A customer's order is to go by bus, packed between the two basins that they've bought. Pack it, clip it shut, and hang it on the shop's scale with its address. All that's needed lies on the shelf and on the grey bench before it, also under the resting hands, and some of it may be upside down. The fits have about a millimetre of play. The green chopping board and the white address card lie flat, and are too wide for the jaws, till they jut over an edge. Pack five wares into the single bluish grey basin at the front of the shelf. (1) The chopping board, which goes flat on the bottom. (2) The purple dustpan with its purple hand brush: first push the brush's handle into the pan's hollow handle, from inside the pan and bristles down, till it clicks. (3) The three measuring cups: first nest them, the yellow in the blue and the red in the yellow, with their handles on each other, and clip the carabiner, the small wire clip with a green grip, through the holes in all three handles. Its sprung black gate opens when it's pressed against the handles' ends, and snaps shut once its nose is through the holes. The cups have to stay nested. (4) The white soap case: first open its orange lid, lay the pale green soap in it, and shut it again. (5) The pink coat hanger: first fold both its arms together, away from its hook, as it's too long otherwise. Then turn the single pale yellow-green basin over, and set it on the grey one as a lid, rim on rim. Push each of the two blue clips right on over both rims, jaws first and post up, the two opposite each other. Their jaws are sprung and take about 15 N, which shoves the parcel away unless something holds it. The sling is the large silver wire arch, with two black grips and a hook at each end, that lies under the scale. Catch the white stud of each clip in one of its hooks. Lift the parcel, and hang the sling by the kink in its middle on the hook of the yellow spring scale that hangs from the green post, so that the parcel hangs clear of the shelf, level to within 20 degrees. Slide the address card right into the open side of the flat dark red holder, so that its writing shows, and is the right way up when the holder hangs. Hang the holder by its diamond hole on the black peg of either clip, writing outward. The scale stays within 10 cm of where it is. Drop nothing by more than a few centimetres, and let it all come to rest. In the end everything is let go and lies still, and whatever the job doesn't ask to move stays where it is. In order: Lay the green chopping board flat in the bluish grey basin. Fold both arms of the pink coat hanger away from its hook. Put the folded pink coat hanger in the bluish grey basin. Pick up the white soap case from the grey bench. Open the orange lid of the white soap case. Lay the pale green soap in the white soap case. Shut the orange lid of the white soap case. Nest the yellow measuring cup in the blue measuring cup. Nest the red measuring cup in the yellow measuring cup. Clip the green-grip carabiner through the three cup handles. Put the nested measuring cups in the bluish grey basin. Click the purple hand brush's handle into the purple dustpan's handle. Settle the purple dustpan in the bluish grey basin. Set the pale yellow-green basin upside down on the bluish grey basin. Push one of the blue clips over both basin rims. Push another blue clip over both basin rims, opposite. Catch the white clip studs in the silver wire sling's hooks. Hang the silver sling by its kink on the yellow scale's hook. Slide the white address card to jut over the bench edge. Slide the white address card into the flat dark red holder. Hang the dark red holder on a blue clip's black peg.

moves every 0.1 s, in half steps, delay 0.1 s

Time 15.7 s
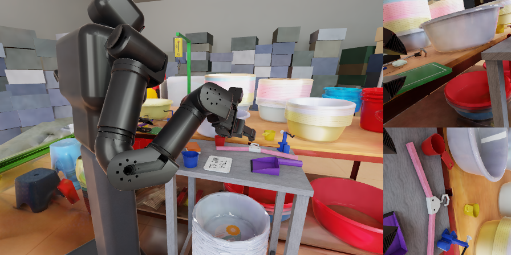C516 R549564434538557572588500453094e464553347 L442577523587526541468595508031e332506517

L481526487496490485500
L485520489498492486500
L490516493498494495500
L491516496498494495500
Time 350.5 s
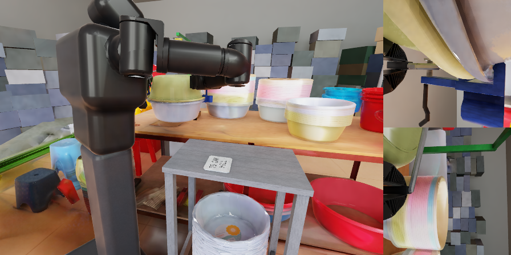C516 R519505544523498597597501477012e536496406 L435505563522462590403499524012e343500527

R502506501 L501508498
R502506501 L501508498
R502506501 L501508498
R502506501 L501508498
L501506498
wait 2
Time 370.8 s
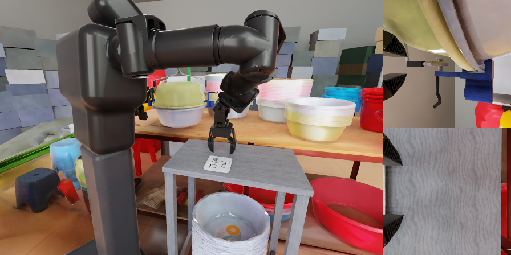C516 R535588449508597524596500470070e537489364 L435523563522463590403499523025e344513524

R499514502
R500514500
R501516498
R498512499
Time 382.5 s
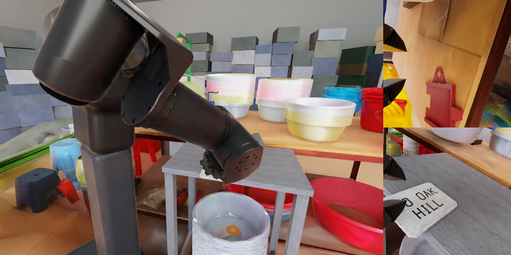C516 R517579402495549587541580457028e469495309 L408563557503569572400507498041e333479520

R495508482512510507500e473516501 L484510497487498501500
R495508482512512507500e473518501 L485514495484498502500
R496508485514512508500 L481514494482498501500
R496510485513512510500 L479512497484498502500
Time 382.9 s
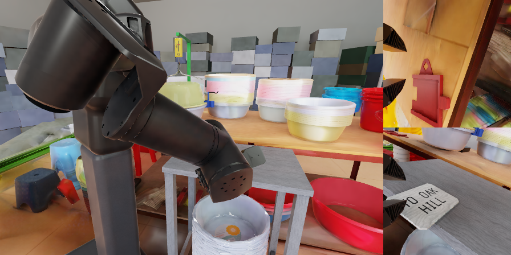C516 R516579399499540592534586463028e464498309 L404566556502578563400506496041e332472518

R496510485511510509500 L482512496486498502500
R498510486512510507500 L481510498485498500500
R498510486514512508500 L479512497483498499500
R498512486513512510500 L476512500484496502500
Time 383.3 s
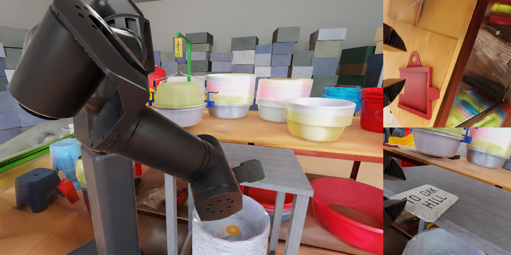C516 R515581396504531595526592469028e461501310 L400570554500586552400504494041e331467514

R498510486511512509500 L478512499484496502500
R499510487512512507500 L480510500485498500500
R500512489514510508500 L478508499485498500500
R500512491512510507500 L477508498487498501500e490496487
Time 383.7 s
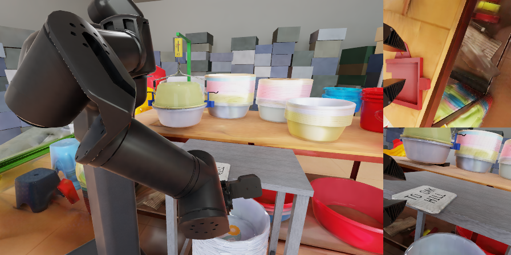C516 R515582394510522597518595476028e459504311 L395573552499592540400503492041e330463512

R500512491510510507500 L480508500488498501500e491500490
R500510491508508506500 L485508500489496500500
R502510495508506506500 L485506500491498500500
R502508496508506506500 L485506500491498500500
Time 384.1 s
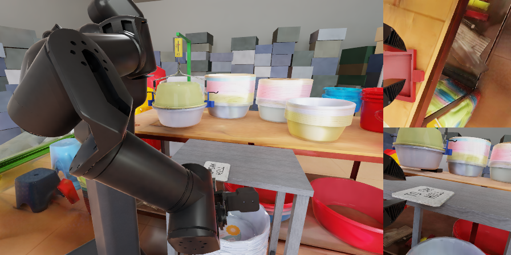C516 R515584392515516598513598482028e458508312 L392574551498595532400501490041e329463510

R500508496507506505500 L486506498491498500500
R500508496507506505500 L487504501492498499500
R500508496507506505500 L489504500494498499500
R500508496505504504500 L487504501493498501500
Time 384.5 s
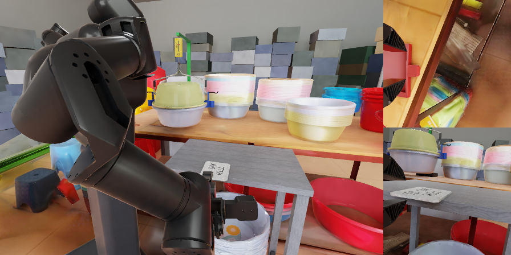C516 R516585392518512598509599486028e458510312 L390576550498597526401501489041e329462510

R500508496505504504500 L488506497493500501500
R499506497505504502500 L491504500496500500500
R499506497505504502500 L492504499496498500500
R499504497 L491504500496498500500
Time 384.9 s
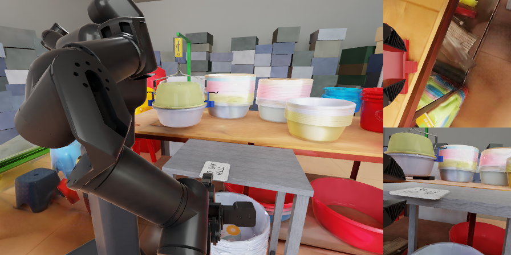C516 R516586391520509598507599490028e457512313 L388576550498598522401501489041e329462509

R500506496503504503500 L496502500
R500506496507506505500
R500508496507506505500
R500510496507504505500
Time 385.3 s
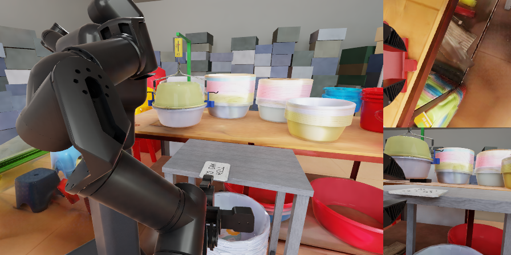C516 R516587391523506597505600493028e457514314 L388577550498598521401501488041e329462509

R500510496507504505500
R500510496507506505500
R500508496507506505500
R499508497507506505500
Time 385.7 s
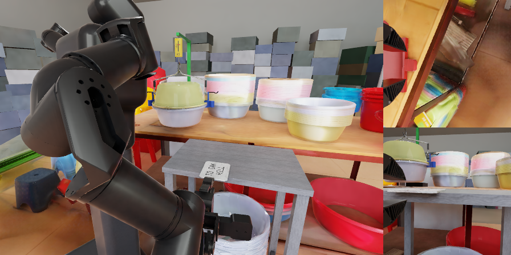C516 R516589390526502596502600498028e457517315 L388577550498598520401500488041e329462509

R501506498505504502500
R498504499
hold
hold
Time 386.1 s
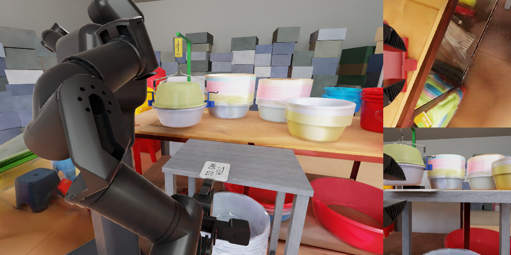C516 R517589390528500596501600500028e456519316 L388577550498598520401500488041e329462510

hold
R502502510 L498512504
R506502522 L498524505
R507498529 L498530504
R507496529 L500530504
R506498520 L500522504
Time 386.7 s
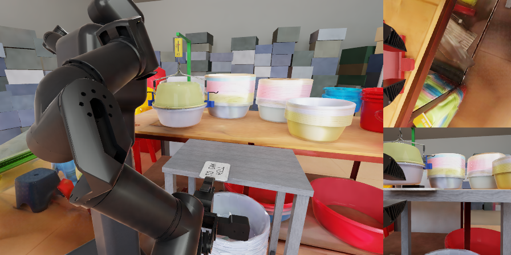C516 R518589395528500596500600500028e456520316 L387582551498598520401500489041e329465512

R506498520 L498522504
R508500526 L498526504
R505498518 L499520502
R505498518e490514509 L499518502
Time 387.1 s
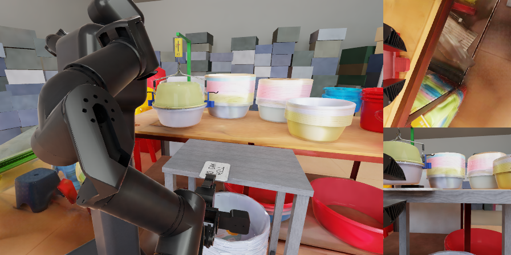C516 R519589399528500596501600500028e456522317 L387586551498598520401500488041e330468514

R506500520e489518510 L500522504
R507496518 L499520502
R505498509500500500472 L499510502500500500460
R501500503500500500472 L500504500500500500460
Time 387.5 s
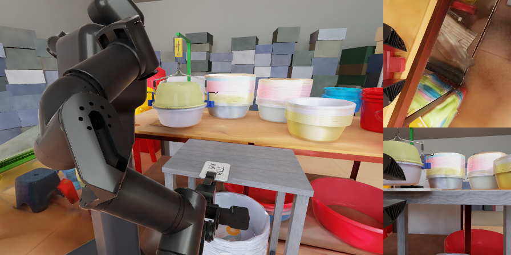C516 R520589402528500596500600500019e455524319 L387589552498598520401500489031e330470515

R502500501500500500482 L502502501500500500469
L502502501500500500477
L501502498500500500477
L501502498500500500477
R500488500 L500488500
R500476500 L501476498
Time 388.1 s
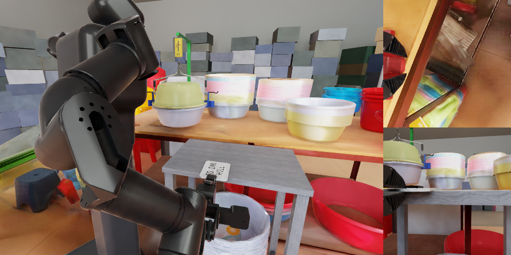C516 R520589402528500596500600500004e455523318 L387589552497598520401500488023e330469515

R499468497 L502468501
R499478497 L504476502
R498478499 L503476503
R498474499 L504472502
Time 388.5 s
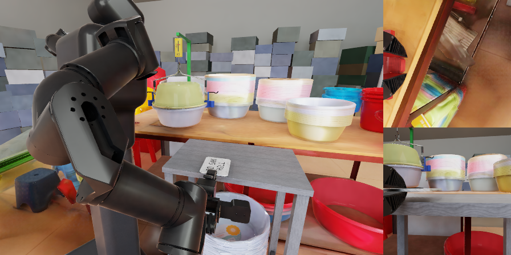C516 R520584402528500596500600500004e454520317 L387584552497598520401500488023e330466513

R498470499 L503468503
R499478497 L504476502
R499488497 L503488503
R500496500 L504496502
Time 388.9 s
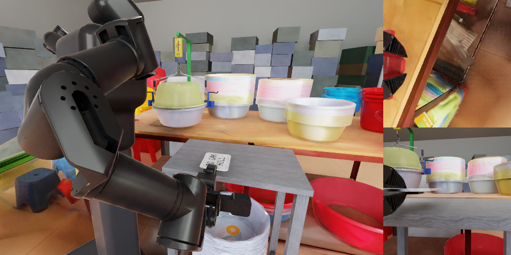C516 R520579402528500596500600500004e453518316 L387580552497598520401500488024e329464511

L502496501
L502496501
L504498502
L504498502
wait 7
L497498501503504499490e502492496
L492490508511514500490e508470492
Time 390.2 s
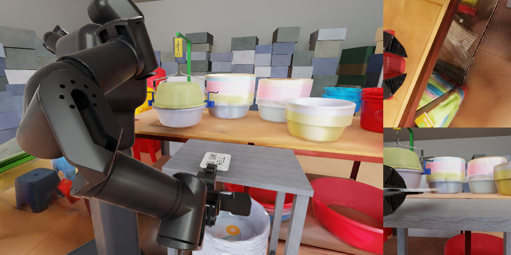C516 R520579402528500596500600500004e453518316 L388579553499598521401501490024e330461511

L483484510517526505490e522444490
L487478505518542508490e541422492
L498476486516558509490e562408494
L512482457508570512490e584404498
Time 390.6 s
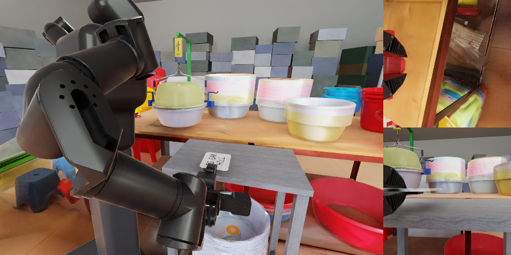C516 R520579402528500596500600500004e453518316 L387574554505594535402498520024e338449509

L523496423496578514490e606412507
L528510392485582513490e621426512
L519520368476578516490e624444515
L504522362469568515490e615464516
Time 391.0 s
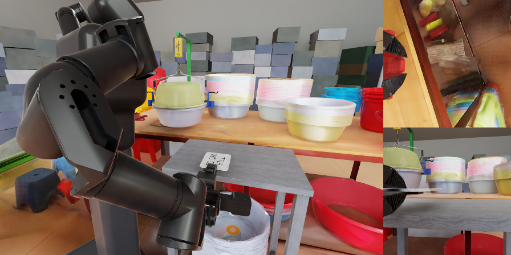C516 R520579402528500596500600500004e453518316 L393574534515597521431495572024e358434510

L493516381470552513490e593480513
L489510425481530509490e560492509
L491506470493512506490e526498505
L495502491
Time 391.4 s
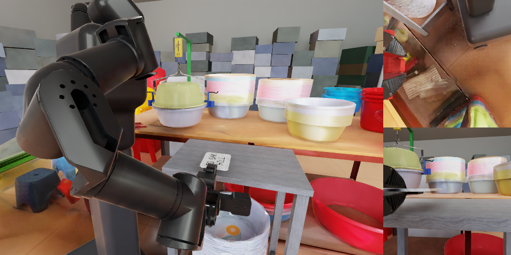C516 R520579402528500596500600500004e453518316 L393576518513599504451503587024e372430512

hold
hold
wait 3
L510500498499506497490e499502502
L539494491495524491490e499502502
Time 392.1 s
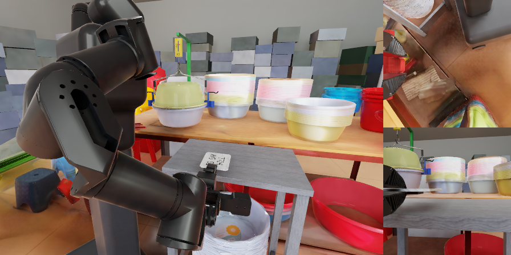C516 R520579402528500596500600500004e453518316 L393576518513599503453503588024e373430512

L573486482491546485490e499502502
L597476479492564479490e496502500
L606466477494576478490e496502500
L601460479499584482490e494500499
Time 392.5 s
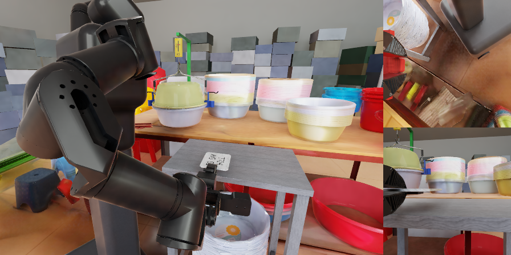C516 R520579402528500596500600500004e453518316 L410572512522597488496513599024e372430512

L591454488504586486490e495500498
L580448502510582491490e493498497
L570448515516572494490e492498494
L562450523518560495490e493498495
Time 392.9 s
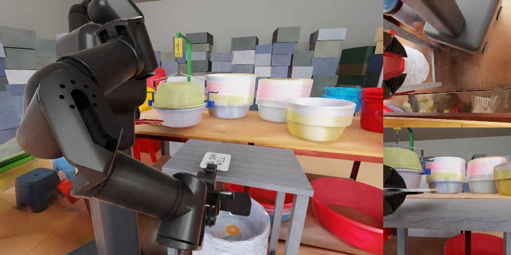C516 R520579402528500596500600500004e453518316 L425562511517597480554507584024e372430512

L547458523517544496490e493498495
L532472516512524497490e495498498
L516488507505508498490e496500498
L505496502
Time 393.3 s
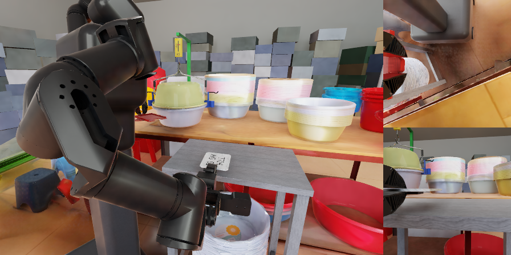C516 R520579402528500596500600500004e453517316 L431557514515598485571500571024e371429511

hold
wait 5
R502500496498498499497e505496498
R509496491495496498497e517484490
R520488485489490495497e536470483
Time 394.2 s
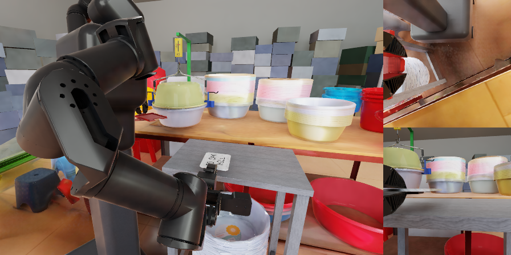C516 R521579401527501596501600499004e456515315 L431557514515598485571500571024e371429511

R527480483484484493497e555456479
R533474490482480492497e573444478
R534470502480474491497e589436482
R531466518481468489497e602432492
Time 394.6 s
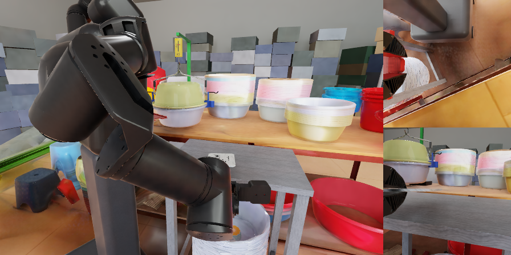C516 R527574399513513598507599486004e470505312 L431556514515598485571500571024e371429511

R523464541483464490497e614432504
R509468563485460494497e622438521
R491472586488458497497e625448538
R469478604493456501497e625462553
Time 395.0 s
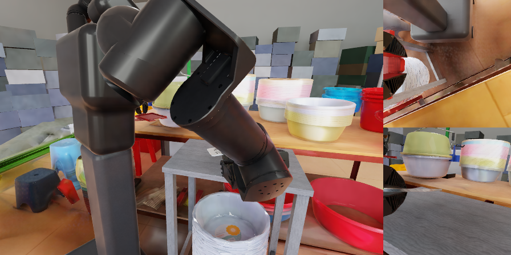C516 R530567412487523596517596479004e493494316 L431556514515598485571500571024e371429511

R446480618498454504497e621478568
R424484624501454507497e612496578
R405484622505456513497e600512586
R391482614508460517497e584524587
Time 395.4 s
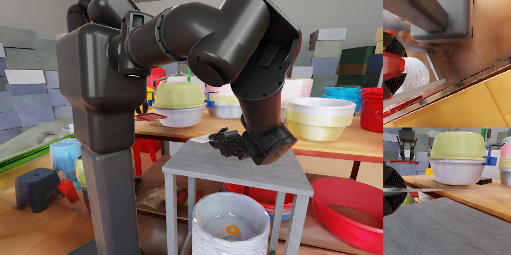C516 R515563437455520587517598486004e516492330 L431556514515598485571500571024e371429511

R385480602510464517497e566534584
R387476588510470517497e551540577
R396474572511474516497e537540569
R412474555511480516497e525536557
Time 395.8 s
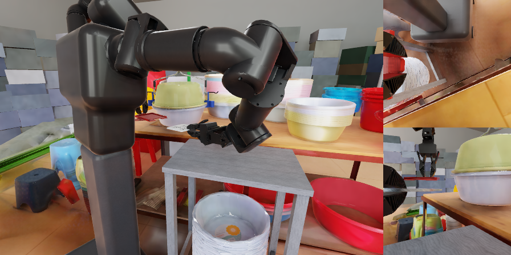C516 R492558456435508575507600495004e528498346 L431556514515598485571500571024e371429511

R435478539508486512497e516530542
R462488521504492506497e507518523
R485494509e502508510
R497500503
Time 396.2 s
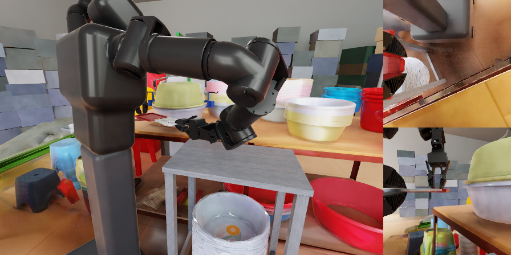C516 R483555461430501571501600499004e531502352 L431556514515598485571500571024e371429511

hold
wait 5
R495498507498500499497
R491496511
R488492512499500497497
